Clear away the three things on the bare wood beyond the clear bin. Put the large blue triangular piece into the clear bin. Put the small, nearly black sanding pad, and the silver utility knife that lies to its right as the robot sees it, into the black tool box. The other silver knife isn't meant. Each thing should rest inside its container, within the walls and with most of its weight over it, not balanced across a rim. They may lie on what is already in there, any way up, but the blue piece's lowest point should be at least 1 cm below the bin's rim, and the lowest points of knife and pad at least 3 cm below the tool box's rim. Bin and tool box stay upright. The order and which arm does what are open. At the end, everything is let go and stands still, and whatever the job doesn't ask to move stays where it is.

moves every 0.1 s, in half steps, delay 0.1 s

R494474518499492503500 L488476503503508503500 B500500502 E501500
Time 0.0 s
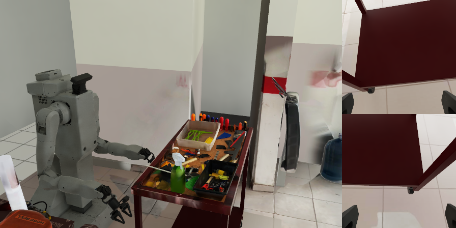C520 R434813635569562462464483408089e298782700 L493811767575561474458513410089e351782821 E500527

R491450536499482507500 L474450506508516503500
R484422550496474510500 L468420516513522501500
R478412550492472512500 L462410524516524502500
R477404555492470512500 L456408525518528506500
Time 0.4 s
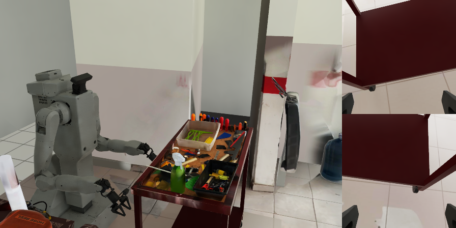C520 R433802643570565470477482404089e294781695 L488801767570565469449515416090e353780830 E500527

R477404559493468514500 L455404523518530506500
R481400558493468514500 L454408534519530505500
R488436538498484510500e570512657 L466428518515522505500e641336729
R488428559502480514500e583518652 L456414520521530509500e675292750
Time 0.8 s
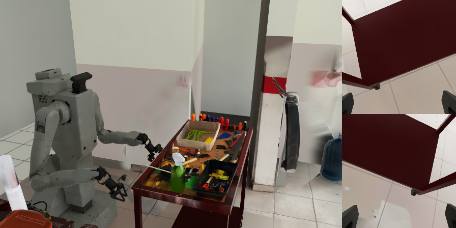C520 R430785651571567480497474404089e290778691 L482786769564568463437519425090e360772849 E500527

R486400582501470519500e591512616 L445384525526538511500e708238760
R487370588500462520500e593506567 L440350533531546513500e731182764
R490386560497472514500e582502552 L444364538531542513500e713192736
R492374560496470517500e581496497 L437346546537548517500e718150728
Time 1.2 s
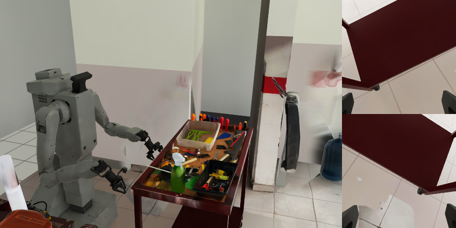C520 R428777662568573490514475404089e300780705 L480780767560569460431520431090e371762864 E500527

R496408543498478512500e565496501 L437368552537542517500e695166703
R503438527500488504500e550496516 L442386559535536516500e670184680
R509428531497484503500 L440362570540540518500e666158669
R504454531500486504500 L446380574537534517500e642182649
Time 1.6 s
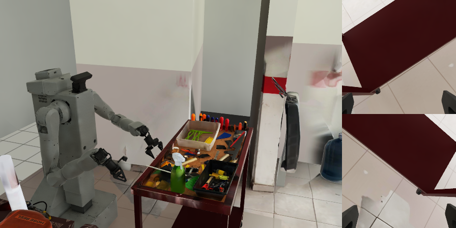C520 R428762669563577498528475407089e311780705 L478771764554571455423521441090e385748875 E500527

R509428527494480507500e556488457 L451354579542540517500e638152635
R509444511495488504500e558490500 L458372582538532514500e614184617
R515462509498494496500 L464388586534524514500e588214602
R509452527499484503500 L463364589537530517500e580186593
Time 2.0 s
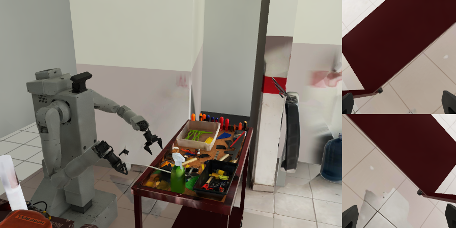C520 R429752673560580502538474411089e318778700 L475763762548575454416524452090e398731883 E500527

R498502505501500502500e463476453 L476418592527512513500e556232583
R503468512497490508500e487468401 L475392591530520514500e545248577
R512430530493472505500 L479370591535528516500e547226567
R504470505496494502500e509476479 L483428589524512512500e528270562
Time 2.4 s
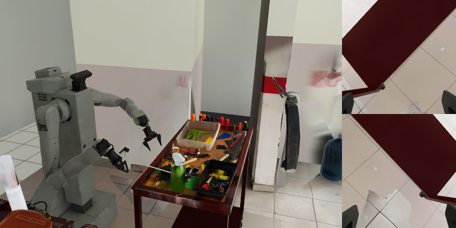C520 R429750678558581507545476414089e316775693 L472755763543578455412525460090e405715886 E500527

R509452496494494500500e509458464 L486400586527520513500e525272555
R503476518501494508500e495448483 L485414584525518513500e516280550
R511444543499476509500 L491380582530526514500e518276542
R513438510497490508500 L496396580527522513500e512292538
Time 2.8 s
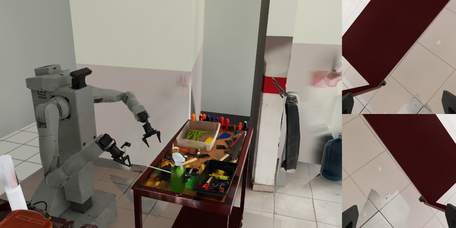C520 R431744681555583511553476419089e318767683 L471748763538581456409525467090e409701888 E500527

R521420513493480505500 L498380574530532514500e516302528
R512440514496490510500 L499408570528528515500e510324524
R518426523494478507500 L503390564531536513500e517330515
R515438509497488508500 L505412559527532513500e514350512
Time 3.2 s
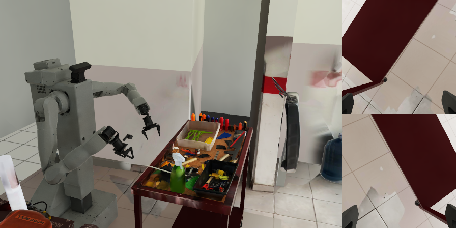C520 R434732686551584516563475426089e321753672 L469735765532585458406523476090e412683889 E500527

R507460501498498510500 L507436553524526510500e510368509
R515438509497490508500 L510420546526532511500e519372499
R508452525498488512500 L510438539524528510500e516388498
R519422529495478509500e539388436 L511414528524534510500e525390487
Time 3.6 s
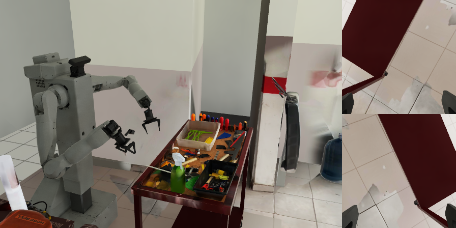C520 R436725689545587519570478432089e324740666 L469725768524589461403521487090e414667889 E500527

R518432506496492506500 L511434521520528507500e521404487
R523414519494484511500e547382437 L514412512520532507500e528404480
R527398534496470510500 L513390501520536507500
R520420526495480513500e552374437 L512412493512526504500e527418476
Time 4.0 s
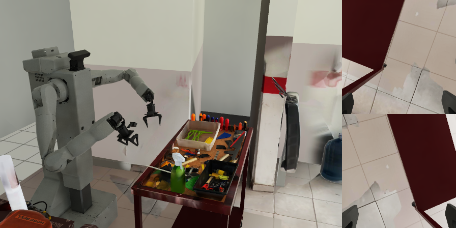C520 R439714694539589523579481442089e331724658 L469714772512594469401515505090e417652887 E500527

R530398520492478512500e570350428 L515404489511524500500e529416475
R535384527492474512500 L506398493515528505500
R537370541491466515500e609310414 L503384492516532506500
R541360548492462516500e633290413 L514374488512532504500
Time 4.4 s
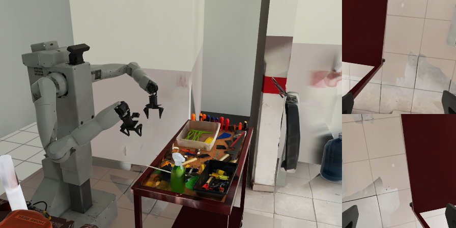C520 R443700700529592525588485455089e341703647 L470698771502597477404508526090e423638882 E500527

R546348554491454519500e649268416 L514378488514532503500
R539372542491462519500e625288425 L510432492509518501500
R545348551489456522500e641262437 L507434491509518501500e520478474
R538364539490462517500e621288448 L500462500508514503500
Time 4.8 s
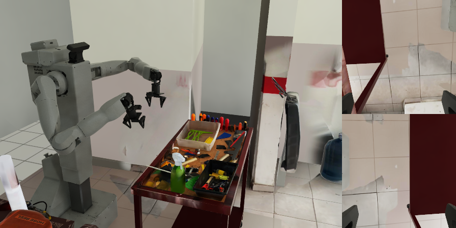C520 R446690706521594528593489466089e352687640 L472676769496599485410503543090e429628876 E500527

R533380527491470515500e599316457 L501486497
R525400518492476512500e579344465 L500504500
R521418509493482509500e558374474 L495504504
R516438502494488507500e540406481 L497504503
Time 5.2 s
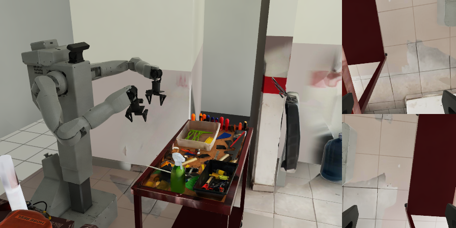C520 R449680710513595528597493477089e362673636 L473673769495599487412502547090e430627874 E500527

R512456497494494502500e523436488
R508474494
R500496496
R497504499
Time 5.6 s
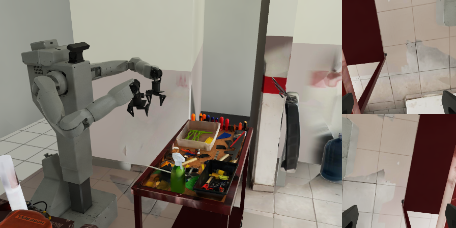C520 R451673711512596526598493482089e367662634 L472674769495599487412501547090e430627874 E500527

R497504499
R497504499
R497504499
hold
hold
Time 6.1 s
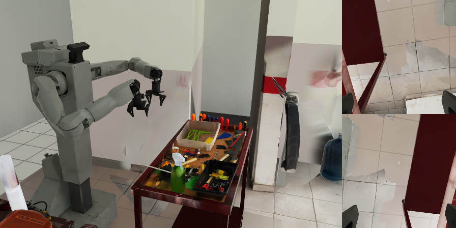C520 R451673711511596525598493482089e367662634 L472674769495599487412501547090e430627874 E500527

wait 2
Le499482503
Le499464503
L501490497e499452503
L507478495e498448501
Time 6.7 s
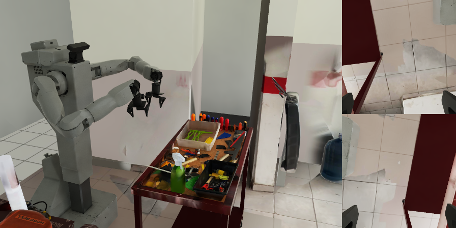C520 R451674710511596525598494482089e367662634 L472677770493599489412499547090e430624875 E500527

L503486497e497444499
Le497434499
Le498436501
R498494501 L499492503e500440500
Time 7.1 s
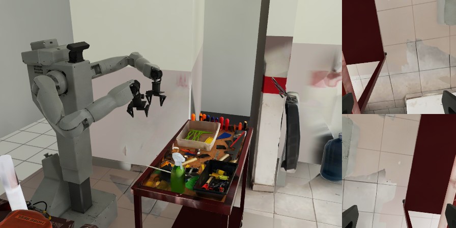C520 R451674711511596526598494481089e366662634 L473675769495599488412501547090e430616874 E500527

R500490500 L499496503e500444500
R502492499 L497506503e502448499
L495508504e502452499
R498504501 L497508503e502456499
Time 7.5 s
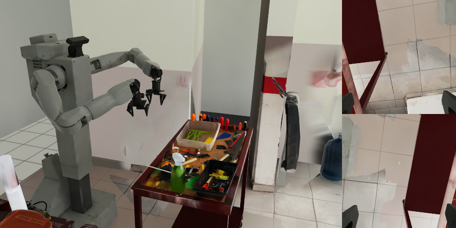C520 R451672711511596526598494482089e364657635 L473672769495599487412502547090e430608874 E500527

R498506501 L498508501e503460497
R498506501 L498508501e503460497
R500506500 L499508503e503462497
R498506501 L501508502e503462497
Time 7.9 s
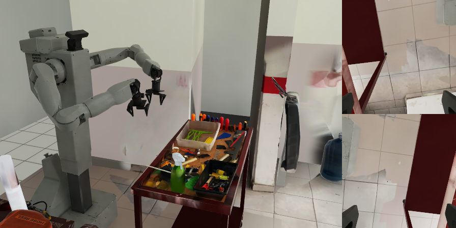C520 R451672711511596526598494481089e362653636 L472672769495599487412501547090e431602874 E500527

R498508501 L500508500e504464494
R499508503 L498508501e504464494
R499508503 L498508501e504464494
R498506501 L501508502e504464494
